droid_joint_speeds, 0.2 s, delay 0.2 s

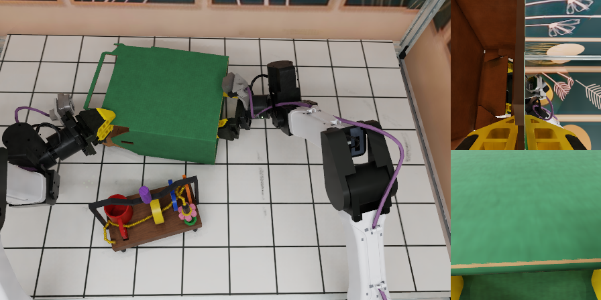R joints 16 139 94 6 -60 -35, 502 -31 60, 16 93 -32, 99 -17 -1, 92. L joints 5 121 44 78 58 -90, 441 200 124, 60 -80 0, 0 0 100, 3. Camera 1 -4 859, 44 -5 -90, -3 -100 5

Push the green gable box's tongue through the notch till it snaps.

[-0.11, -0.07, -0.12, -0.09, -0.09, -0.15, 0.00, 0.03, 0.01, 0.02, -0.01, 0.03, 0.00, 1.00]
